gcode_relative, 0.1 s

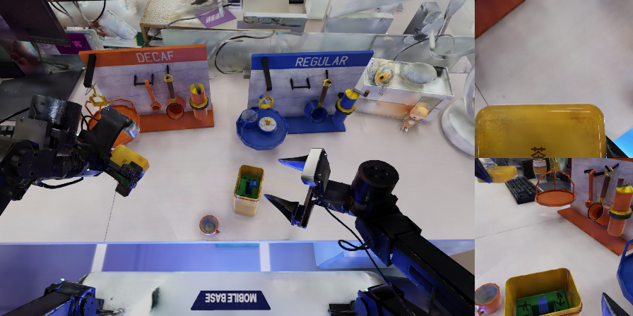R 247 -100 182, 38 91 -19, 92 -39 -3, 87. L 265 217 204, 43 -28 -86, -54 -84 0, 83. Camera 0 -5 716, 48 -2 -88, 1 -100 2

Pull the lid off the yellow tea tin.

T1 G91 G1 X-0.6 Y4.3 Z0.9 A-1.7 B2.8 C-4.6 S87.4
T2 G91 G1 X0.0 Y0.0 Z0.0 A0.0 B0.0 C0.0 S68.3
